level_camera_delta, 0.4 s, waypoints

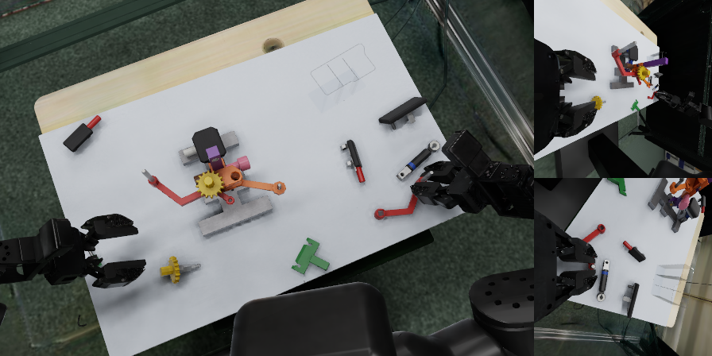R 326 1019 290, -39 86 32, 63 -1 78, 16. L -227 949 144, 74 64 21, 31 -5 -95, 51. Camera 1046, 1 96 28, 100 -1 0

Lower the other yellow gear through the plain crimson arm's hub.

R500500500500500500484 L500547453506505468501
